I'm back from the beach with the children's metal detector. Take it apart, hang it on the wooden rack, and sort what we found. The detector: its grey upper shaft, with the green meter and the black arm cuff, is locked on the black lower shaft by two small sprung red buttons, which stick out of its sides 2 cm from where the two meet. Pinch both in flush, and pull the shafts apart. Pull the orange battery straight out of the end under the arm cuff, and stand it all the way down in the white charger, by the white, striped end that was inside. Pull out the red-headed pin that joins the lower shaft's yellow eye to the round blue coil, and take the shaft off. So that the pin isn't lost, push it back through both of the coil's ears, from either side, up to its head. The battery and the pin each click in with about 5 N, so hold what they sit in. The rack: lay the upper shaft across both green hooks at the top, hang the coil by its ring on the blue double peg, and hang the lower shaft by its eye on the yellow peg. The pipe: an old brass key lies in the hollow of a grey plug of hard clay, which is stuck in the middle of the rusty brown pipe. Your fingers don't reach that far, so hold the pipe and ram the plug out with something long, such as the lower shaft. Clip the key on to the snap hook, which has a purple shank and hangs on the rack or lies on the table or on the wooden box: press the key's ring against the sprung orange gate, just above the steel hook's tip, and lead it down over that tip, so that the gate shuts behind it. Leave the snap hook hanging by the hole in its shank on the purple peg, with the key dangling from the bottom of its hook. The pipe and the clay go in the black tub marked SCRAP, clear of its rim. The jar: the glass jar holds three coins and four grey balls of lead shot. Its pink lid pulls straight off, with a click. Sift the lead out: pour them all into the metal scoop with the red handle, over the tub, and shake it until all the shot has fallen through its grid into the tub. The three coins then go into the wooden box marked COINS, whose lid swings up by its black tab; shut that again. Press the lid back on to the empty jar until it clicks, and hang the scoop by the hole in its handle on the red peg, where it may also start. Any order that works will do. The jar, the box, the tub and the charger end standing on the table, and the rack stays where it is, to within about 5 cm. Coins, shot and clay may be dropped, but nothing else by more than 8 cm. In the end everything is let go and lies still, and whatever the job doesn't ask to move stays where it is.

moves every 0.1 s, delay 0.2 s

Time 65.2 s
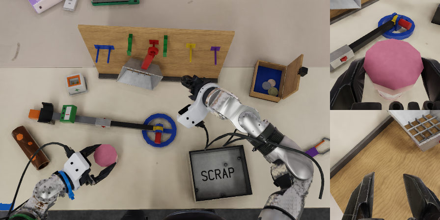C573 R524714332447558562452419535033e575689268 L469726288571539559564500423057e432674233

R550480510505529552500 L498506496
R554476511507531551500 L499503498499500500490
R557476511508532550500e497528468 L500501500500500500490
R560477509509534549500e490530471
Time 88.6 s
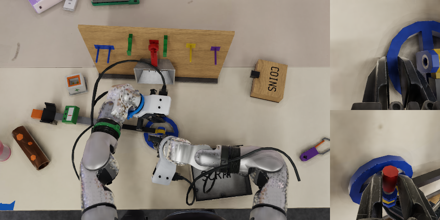C573 R500738297470591529408465514017e560692276 L505742316560579489484499401012e470690277

R494502487497495500490 L495500508503495501490
R493502487497495500490 L495500508503495501490
R493502487497495500490 L495500508502496501490
R494502487497495501490 L495500508502496501490
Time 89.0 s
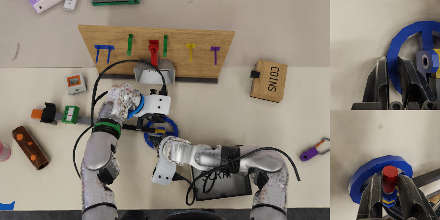C573 R500738297470591529407465514017e560692276 L505742316560579489484499401012e471690277

R494502487497495501490 L495500508502496501490
R494501487497494501490 L495500508503496501490
R494501487497495500490 L495500508503496501490
R494502487497495500490 L495500508503496501490
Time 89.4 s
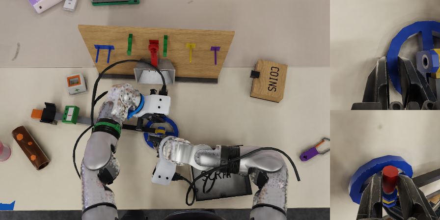C573 R500738297470591529407465514017e560692276 L505742316560579489484498401012e471690277

R494502487497495500490 L495500508502496501490
R494502487497495501490 L495500508502496501490
R494502487497495501490 L495500508502496502490
R493502487497495501490 L495500508503495502490
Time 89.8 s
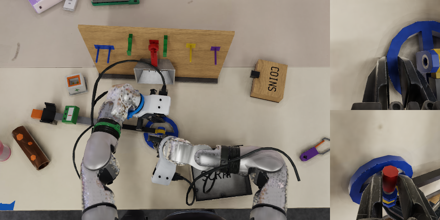C573 R500738297470591529407465514016e560692276 L505742316560579489484498401012e470690277

R494502487497495500490 L495500508503495502490
R494502487497495500490 L495500508503496501490
R494502487497495501490 L495500508502496501490
R494502487497495501490 L495500508502496501490
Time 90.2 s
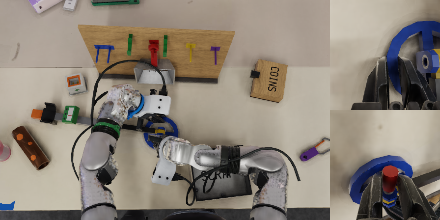C573 R500738297470591528407465514016e560692276 L505742316560579490485499401012e470690277

R494502488497495501490 L495500508502496501490
R494502488497496501490 L495500508502496501490
R495502492497497501490 L495500507502497501490
R496502493498498501490 L496500506502497501490
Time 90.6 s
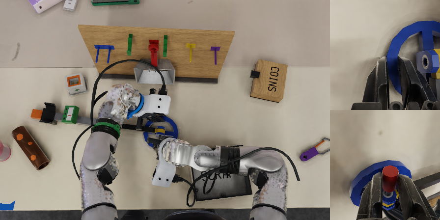C573 R500738295469591527407465512016e560692276 L504742317560579490485499401012e470689277

R497502494 L497500505502497501490
R497502495 L497500505502497501490
R497502495 L496500506501497501490
R497502495 L496500506501497501490
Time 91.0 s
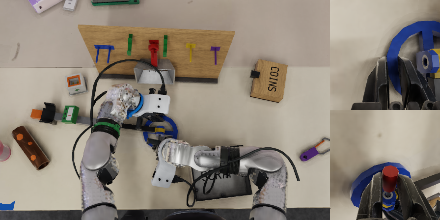C573 R499738295469591526407465512016e560692276 L504742317560579491486499401012e470689277

R497501495 L497500505501497501490
R497501495 L497500505502497501490
R498501496 L497500504
L498500502
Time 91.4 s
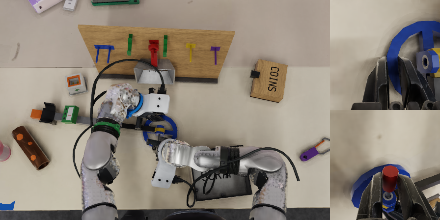C573 R499739293468592524407465510016e560693276 L504742318560580493488500401012e470689278

R502497507
R501497506
R500497505
R500497504
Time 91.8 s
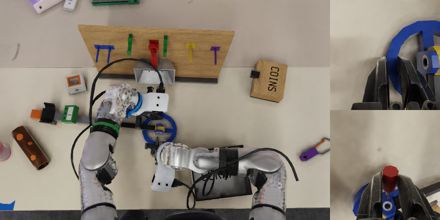C573 R498739292468592523407465510017e560693276 L503742318560580494489501401012e470689277

R500498503
hold
hold
hold
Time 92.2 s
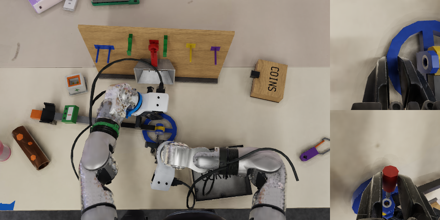C573 R498739293467592524407464510017e560693276 L503742318559580494489501401012e470689277

hold
R501498501502500499490 L501499499500502500490
R502496501504500500490 L501497499
R502497501503500500490 L501498500
L500498500
R509501497 L510498499
R517501496 L519498498
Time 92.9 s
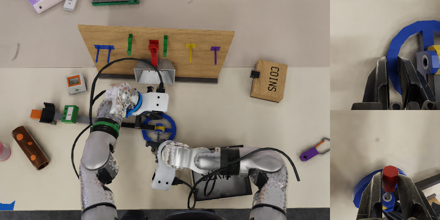C573 R499738294468591527407464510017e561692275 L503742318559581494489501401012e470689278

R522501494 L526498497
R520500493 L529498496
R512500495 L522499496
R504501496 L513499497
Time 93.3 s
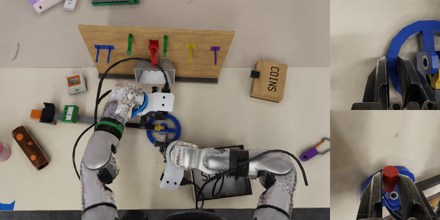C573 R507738294469591527407465511017e566691274 L509742318558581494489501401012e471689278

R498502496 L507500498
R499503497 L507501498
R499503497 L506501498
R499503497 L506501498
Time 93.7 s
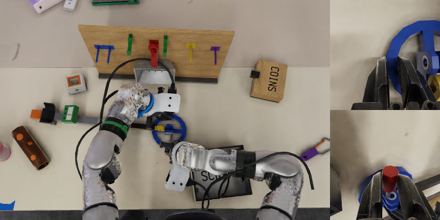C573 R507738293468591527407465510017e568691273 L510742318558581494489501401012e472689278

R500503497 L505500498
R500503497 L505501497
R500503497 L505501497
R500502498 L505500497
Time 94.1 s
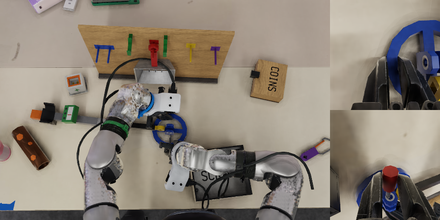C573 R507738293468591527407464510017e568691273 L510742318558581494489501401012e472689278

R500501498 L504501498
L503501498
L501501498
L502500498
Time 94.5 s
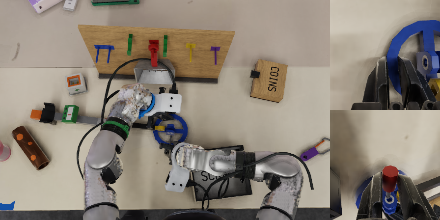C573 R507739293468591526407464509017e568692273 L511742318559581494488501401012e472689278

L502501498
L501501498
hold
hold
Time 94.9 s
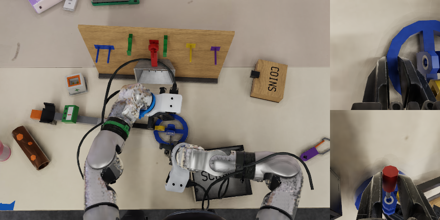C573 R507738292468591526407464509017e568692273 L511742318559581494488501401012e473689278

hold
R499500502501502500490
R497499504502503500490
R497499504502503500490
R499500503
R501500502
hold
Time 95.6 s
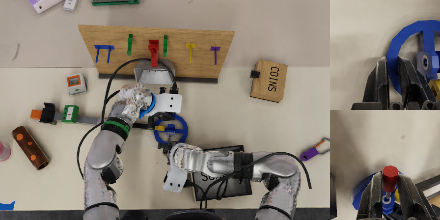C573 R506738293468590529407464511017e567692273 L511742318559581494488501401012e473689278

hold
R501500501499499500490
R501501500
hold
hold
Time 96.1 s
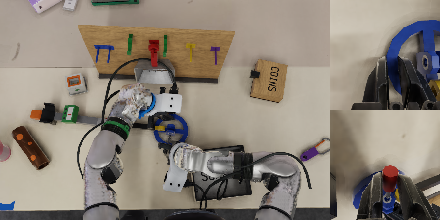C573 R507739293468591528407464510017e567692273 L511742318559581494488501401012e473689278

R501499505
R501499511
R502499518
R502500522
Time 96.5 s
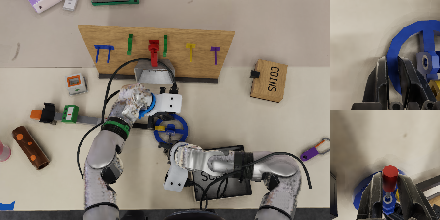C573 R507739294468591528407465510017e567691273 L511742318559581494488501401012e473689278

R504497526502502501490 L501503496498502500490
R507494530505505501490 L502504491496503500490
R509494528506507500490 L504506486494505500490
R509494526506508499490 L505507482494506500490
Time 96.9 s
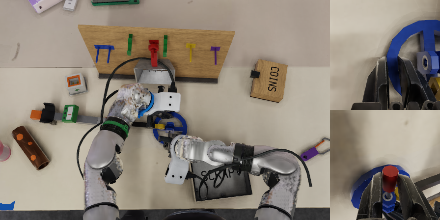C573 R507738298467591525407464507016e567689275 L510742320559581497491503400012e473689278

R509494523506507499490 L504507483494505500490
R506494517505505500490 L503506486495504500490
R503494513504503501490 L500506489495503501490
R503494513504503501490 L500506489495503501490
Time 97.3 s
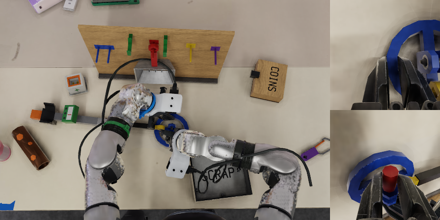C573 R508738301469591527407465510017e567689275 L512742318559580494488502401012e473689278

R500497504502501501490 L499503495497501501490
R496499496499499501490 L498499500499499500490
R496500496
R498500498
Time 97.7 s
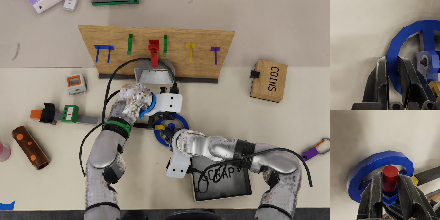C573 R508738301469591527407465510017e567689275 L512742318559580494488502401012e474689278

R498500498 L499501498
R498500498 L499501498
R498500498 L499501498
R498500498
R498500498
R498500499
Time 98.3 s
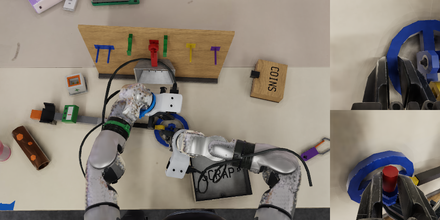C573 R508738301469591527407465510017e566689275 L512742318559580494488502401012e474689278

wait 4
R500500499500500500516
R500500500500500500516
R500500500500500500513
hold
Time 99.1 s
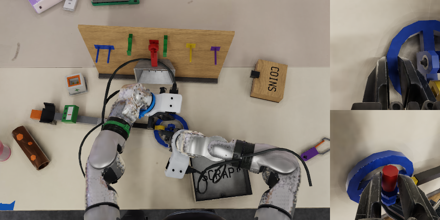C573 R507738301468590528407464511030e566689275 L511742317559580493487500401012e473689278

R502501499
hold
hold
hold
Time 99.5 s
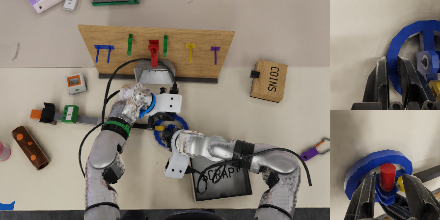C573 R507738301468591527407464510031e566689275 L511742317559580493487500401012e473689278

hold
R506484495498502503500
R512468492496505506500
R515462492487516518500
R513465493479524528500
